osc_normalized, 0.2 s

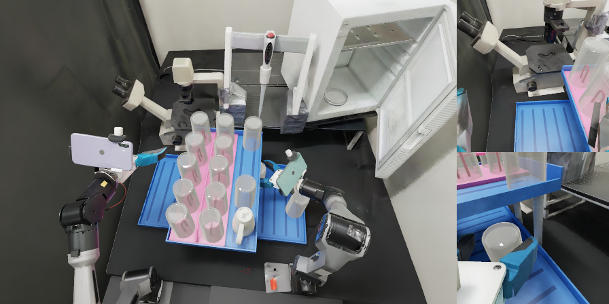R 370 -146 112, 63 69 -37, 73 -68 -2, 93. L 356 246 337, 87 -20 -44, -22 -98 0, 116. Camera -124 -20 993, 56 -1 -83, -4 -100 -1

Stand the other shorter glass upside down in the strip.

[0.013, 0.019, -0.011, -0.002, 0.001, 0.000, 0.08, 0.000, 0.000, 0.000, 0.000, 0.000, 0.000, -1.00]
